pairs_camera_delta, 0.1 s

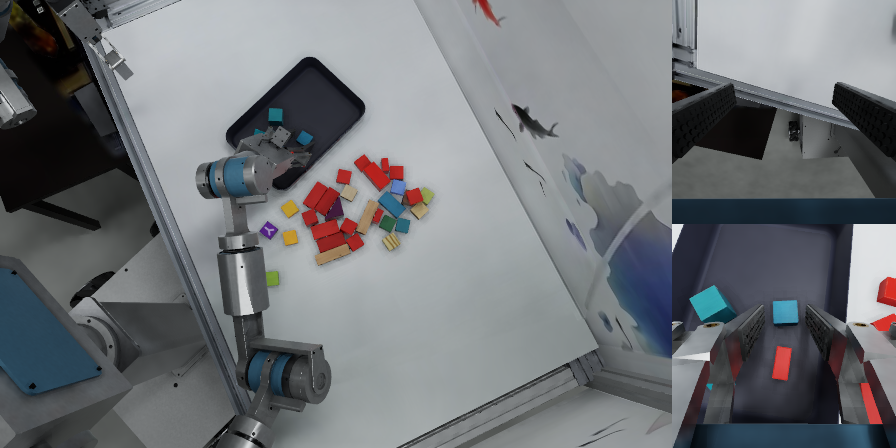R -78 -183 1106, 33 -32 89, 82 57 -10, 43. L -441 -326 1004, 1 18 98, 67 73 -13, 92. Camera 1096, 0 -16 -99

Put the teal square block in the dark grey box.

R: position x=+0 y=-2 z=-11 rotation rx=+0.3 ry=-0.2 rz=+0.0 grip=+1 | L: position x=+1 y=-2 z=-1
